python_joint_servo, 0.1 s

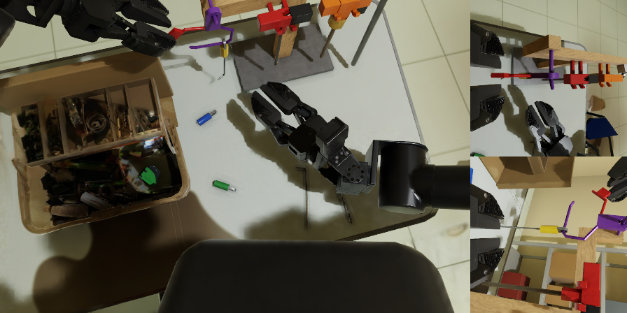R joints -36 -60 91 -113 -39 -24 -40, 434 -98 95, 88 46 -14, 47 -88 6, 11. L joints -86 46 -74 -97 43 43 -58, 514 59 257, 4 -67 -74, -100 -3 -3, 21. Camera 156 24 780, 23 -5 -97, -23 -97 0
right.servo_j([-0.631, -1.050, 1.584, -1.969, -0.686, -0.417, -0.706])
right.gripper.move(0.011)
left.servo_j([-1.499, 0.799, -1.286, -1.694, 0.756, 0.752, -1.018])
left.gripper.move(0.021)

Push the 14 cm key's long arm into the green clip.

right.gripper.move(0.012)
left.servo_j([-1.529, 0.837, -1.284, -1.713, 0.755, 0.756, -1.065])
left.gripper.move(0.033)
